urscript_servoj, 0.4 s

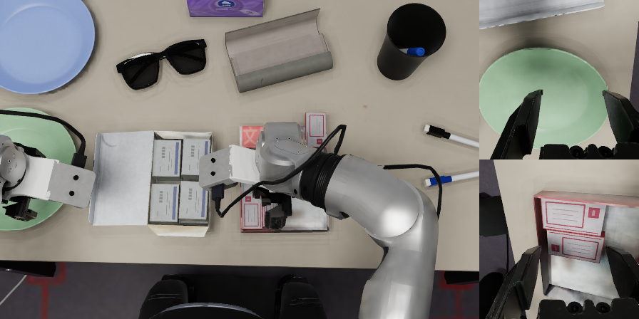R joints -95 -29 96 14 43 52 61, 245 -55 27, -25 -1 -97, 97 5 -25, 60. L joints -97 91 -102 -1 -14 5 -71, 247 272 79, -1 0 -100, -99 17 1, 57. Camera 94 -10 905, 24 1 -97, 3 -100 0
servoj([-1.6518, -0.5073, 1.6834, 0.2477, 0.7463, 0.9075, 1.0694]) # right
rq_move(66) # right
servoj([-1.6853, 1.5845, -1.7838, -0.0175, -0.2522, 0.0908, -1.2450]) # left
rq_move(77) # left

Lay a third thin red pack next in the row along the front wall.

servoj([-1.7018, -0.5318, 1.6814, 0.2262, 0.7532, 0.9195, 1.1150]) # right
rq_move(52) # right
rq_move(79) # left
